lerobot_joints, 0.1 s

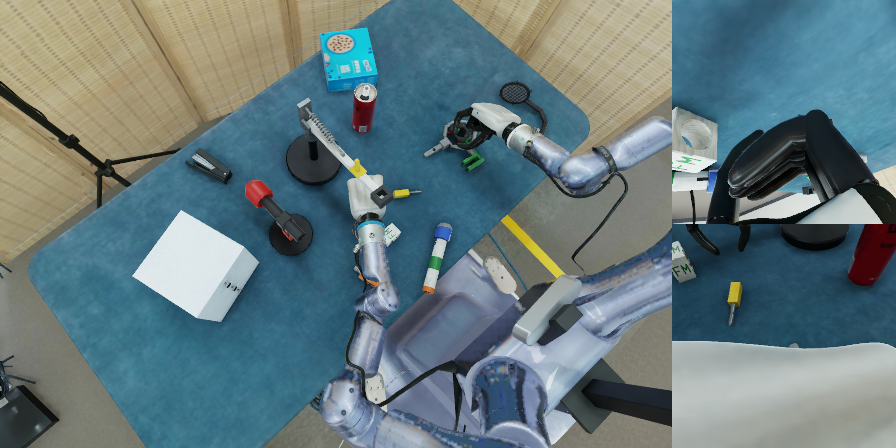R joints 31 -78 21 -113 -20 75 -30, 408 -279 94, 37 69 -62, 88 -47 0, 30, tips -23 94 113, -43 116 139, -31 76 72, -48 78 65, -63 79 55. L joints -42 -117 -39 -72 71 26 47, 428 -40 48, -13 -56 -82, 81 -53 23, 38, tips 11 92 118, 31 122 140, 29 79 84, 44 75 72, 59 76 62. Camera 242 261 920, 22 -19 -96, -65 -76 0
{"right_j1.pos": 30.9, "right_j2.pos": -78.2, "right_j3.pos": 21.0, "right_j4.pos": -113.1, "right_j5.pos": -19.5, "right_j6.pos": 75.2, "right_j7.pos": -29.5, "right_grip.pos": 28, "right_thumb_x.pos": -22.8, "right_thumb_y.pos": 93.9, "right_thumb_z.pos": 112.9, "right_index_x.pos": -42.5, "right_index_y.pos": 116.2, "right_index_z.pos": 138.5, "right_middle_x.pos": -30.5, "right_middle_y.pos": 76.3, "right_middle_z.pos": 72.2, "right_ring_x.pos": -47.6, "right_ring_y.pos": 78.1, "right_ring_z.pos": 65.2, "right_little_x.pos": -62.7, "right_little_y.pos": 79.4, "right_little_z.pos": 54.7, "left_j1.pos": -42.4, "left_j2.pos": -117.2, "left_j3.pos": -39.3, "left_j4.pos": -71.5, "left_j5.pos": 70.8, "left_j6.pos": 25.6, "left_j7.pos": 46.6, "left_grip.pos": 36, "left_thumb_x.pos": 11.1, "left_thumb_y.pos": 92.0, "left_thumb_z.pos": 117.9, "left_index_x.pos": 30.9, "left_index_y.pos": 121.7, "left_index_z.pos": 140.4, "left_middle_x.pos": 28.5, "left_middle_y.pos": 79.2, "left_middle_z.pos": 83.7, "left_ring_x.pos": 43.7, "left_ring_y.pos": 74.6, "left_ring_z.pos": 72.3, "left_little_x.pos": 58.9, "left_little_y.pos": 76.4, "left_little_z.pos": 61.9}

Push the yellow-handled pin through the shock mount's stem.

{"right_j1.pos": 30.9, "right_j2.pos": -78.2, "right_j3.pos": 21.0, "right_j4.pos": -113.1, "right_j5.pos": -19.5, "right_j6.pos": 75.2, "right_j7.pos": -29.5, "right_grip.pos": 34, "right_thumb_x.pos": -22.8, "right_thumb_y.pos": 94.0, "right_thumb_z.pos": 112.8, "right_index_x.pos": -42.5, "right_index_y.pos": 115.9, "right_index_z.pos": 138.4, "right_middle_x.pos": -30.5, "right_middle_y.pos": 76.3, "right_middle_z.pos": 72.2, "right_ring_x.pos": -47.6, "right_ring_y.pos": 78.1, "right_ring_z.pos": 65.2, "right_little_x.pos": -62.7, "right_little_y.pos": 79.4, "right_little_z.pos": 54.7, "left_j1.pos": -53.5, "left_j2.pos": -116.2, "left_j3.pos": -39.9, "left_j4.pos": -69.2, "left_j5.pos": 41.7, "left_j6.pos": 24.1, "left_j7.pos": 54.6, "left_grip.pos": 36, "left_thumb_x.pos": 10.9, "left_thumb_y.pos": 92.5, "left_thumb_z.pos": 117.2, "left_index_x.pos": 30.8, "left_index_y.pos": 121.0, "left_index_z.pos": 140.3, "left_middle_x.pos": 28.5, "left_middle_y.pos": 79.2, "left_middle_z.pos": 83.7, "left_ring_x.pos": 43.7, "left_ring_y.pos": 74.6, "left_ring_z.pos": 72.3, "left_little_x.pos": 58.9, "left_little_y.pos": 76.4, "left_little_z.pos": 61.9}
